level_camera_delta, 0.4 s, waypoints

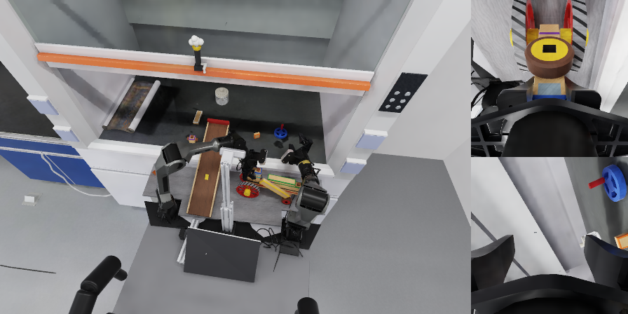R 293 954 771, -13 4 99, -40 91 -9, 74. L 92 1020 627, 38 91 -13, 24 4 97, 31. Camera 1108, 1 82 58, 100 -1 0

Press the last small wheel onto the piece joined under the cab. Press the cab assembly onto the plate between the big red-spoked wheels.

R500500500500500500501 L500506502501499500484
